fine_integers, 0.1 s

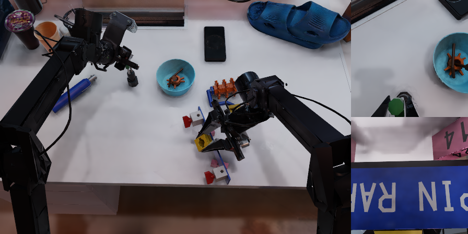R 334 -39 82, -29 73 -62, -93 -37 0, 34. L 570 181 140, 56 -36 -75, -53 -85 1, 12. Camera 17 -3 843, 46 5 -89, 5 -100 -3
33383,-3850,8192,-20300,13769,9866,3399,56953,18065,14018,26563,-7524,10031,1238

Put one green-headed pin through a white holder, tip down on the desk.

33384,-3853,8183,-20300,13772,9868,2322,56672,17950,17516,26506,-7560,10178,111
